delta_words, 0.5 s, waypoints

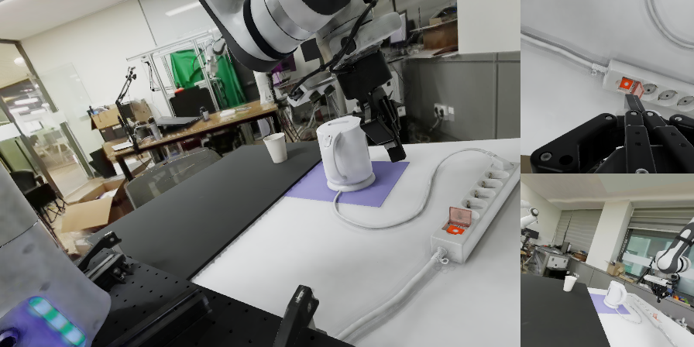R 180 195 439, 18 96 -20, 58 6 81, 0. Camera 382, -10 35 93, 96 28 0

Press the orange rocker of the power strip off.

R right 67 down 80 near 32 tipaway 2 cw 15 tipright 4 open 1
